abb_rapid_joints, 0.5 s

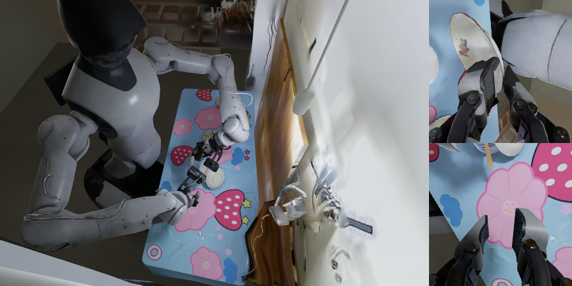R joints 3 -36 -10 -102 -6 -34 47, 373 -102 205, -7 57 -82, 98 -10 -16, 28. L joints 15 -52 -3 -86 -30 -22 -82, 272 69 198, -61 -47 -64, -59 -26 76, 5. Camera 639 -389 1117, -28 50 -82, 87 50 1
T_ROB_R: MoveAbsJ [2.6,-36.2,-10.3,-102.4,-5.9,-34.4,46.9], vmax, fine, tool0;
T_ROB_R: g_MoveTo 27.9;
T_ROB_L: MoveAbsJ [15.0,-52.3,-2.9,-86.4,-30.5,-22.4,-81.7], vmax, fine, tool0;
T_ROB_L: g_MoveTo 4.9;

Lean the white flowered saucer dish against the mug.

T_ROB_R: g_MoveTo 28.4;
T_ROB_L: MoveAbsJ [15.5,-62.1,6.5,-71.0,-33.9,-27.1,-81.3], vmax, fine, tool0;
T_ROB_L: g_MoveTo 0.0;
